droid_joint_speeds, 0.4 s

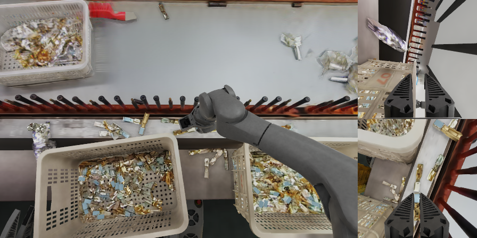R joints 53 -46 -123 -102 19 -28 59, 514 -193 205, 3 3 -100, 93 35 4, 18. L joints 120 16 -37 -92 -107 51 -63, 190 425 279, 98 -20 8, -4 20 98, 43. Camera 329 -97 1004, 27 -2 -96, 0 -100 2

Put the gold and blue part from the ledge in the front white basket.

[0.15, -0.27, 0.00, -0.18, 0.00, 0.11, 0.00, 1.00, 0.00, 0.00, 0.00, 0.00, 0.00, 0.00, 0.00, 0.64]
